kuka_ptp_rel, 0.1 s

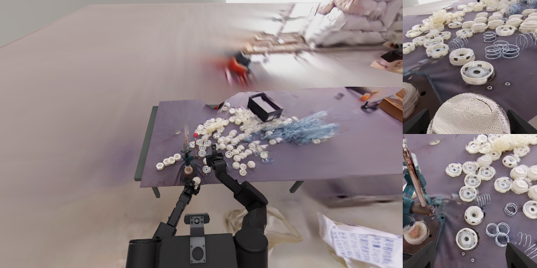R joints -50 22 46 -103 -27 -40 74, 561 -108 311, 81 14 -56, 18 -98 1, 59. L joints 13 -2 -25 78 0 -6 -7, 516 2 76, 87 -48 -14, -50 -86 -13, 62. Camera -122 -9 1235, 69 -3 -72, -4 -100 0

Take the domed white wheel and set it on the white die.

R: PTP_REL {A1 -2.07, A2 -3.48, A3 1.53, A4 2.41, A5 4.07, A6 -2.53, A7 -0.56}
R: GRIP(60.3)
L: PTP_REL {A1 -1.16, A2 0.27, A3 1.47, A4 0.89, A5 0.14, A6 2.04, A7 -0.14}
L: GRIP(50.3)
